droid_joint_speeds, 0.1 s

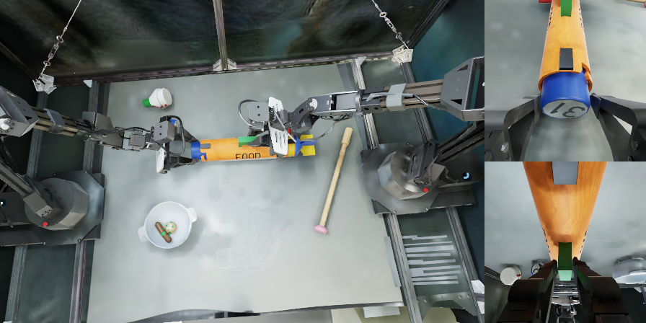R joints -27 1 40 -113 -18 97, 128 -58 90, 2 68 -73, -100 3 1, 16. L joints 38 15 57 50 -47 -18, 133 105 33, -4 -86 -50, -100 3 3, 52. Camera -181 -17 835, 32 -1 -95, -9 -100 -1

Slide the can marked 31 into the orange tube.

[0.00, 0.00, 0.00, 0.01, 0.00, 0.00, 1.00, -0.02, 0.03, -0.07, 0.02, 0.03, -0.05, 0.42]
